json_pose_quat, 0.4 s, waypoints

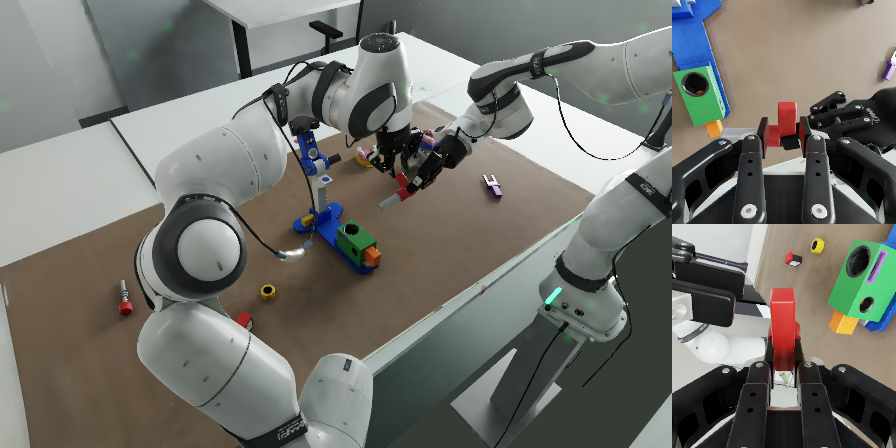R 337 -86 222, -7 93 -37, 29 -34 -90, 17. L 372 -66 272, 6 -31 -95, -17 -94 30, 33. Camera -175 522 868, 57 -42 -70, -59 -81 0
{"right": {"position": [0.337, -0.086, 0.222], "rotation": [0.558, -0.816, -0.141, -0.054], "gripper": 0.017}, "left": {"position": [0.372, -0.066, 0.272], "rotation": [0.154, 0.984, -0.081, 0.041], "gripper": 0.033}}

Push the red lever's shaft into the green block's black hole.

{"right": {"position": [0.344, -0.117, 0.226], "rotation": [0.551, -0.775, -0.268, -0.155], "gripper": 0.000}, "left": {"position": [0.373, -0.065, 0.274], "rotation": [0.157, 0.984, -0.083, 0.030], "gripper": 0.034}}
